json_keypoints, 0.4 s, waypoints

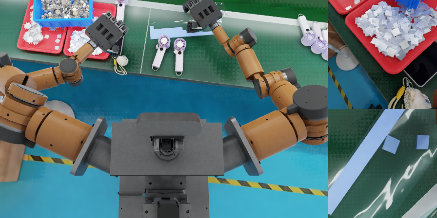R 682 -139 33, 18 21 -96, -98 4 -18, 61, tips -95 -72 151, -111 -134 153, -87 -153 151, -37 -90 43, -19 -109 35. L 495 240 115, 7 7 -99, 99 -8 7, 63, tips -95 71 152, -112 136 153, -88 155 151, -37 90 42, -19 109 35. Camera -154 20 1358, 23 -1 -97, 0 -100 1
{"right": {"points": [659.9, -163.7, 148.2, 722.0, -140.4, 40.3, 642.1, -137.1, 25.7], "thumb": [-94.7, -71.9, 150.5], "index": [-111.2, -134.2, 153.1], "middle": [-87.0, -152.9, 151.4], "ring": [-37.1, -90.4, 43.1], "little": [-18.7, -109.0, 35.3]}, "left": {"points": [485.9, 231.2, 234.8, 536.1, 237.0, 118.3, 453.4, 243.5, 112.7], "thumb": [-94.9, 71.0, 151.7], "index": [-112.1, 136.4, 153.4], "middle": [-87.6, 154.6, 151.2], "ring": [-36.8, 90.4, 42.5], "little": [-18.6, 109.2, 34.6]}}

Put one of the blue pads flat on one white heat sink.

{"right": {"points": [663.3, -169.9, 141.4, 724.7, -147.3, 33.0, 645.5, -141.8, 19.3], "thumb": [-94.2, -71.9, 150.5], "index": [-110.6, -133.5, 153.1], "middle": [-87.2, -152.9, 150.7], "ring": [-37.6, -90.7, 42.3], "little": [-18.8, -109.1, 35.2]}, "left": {"points": [485.8, 231.4, 234.9, 535.7, 237.3, 118.4, 453.8, 243.8, 112.8], "thumb": [-94.4, 71.6, 151.1], "index": [-112.4, 136.8, 153.4], "middle": [-88.0, 155.1, 151.2], "ring": [-37.1, 90.7, 42.3], "little": [-18.7, 109.4, 34.6]}}
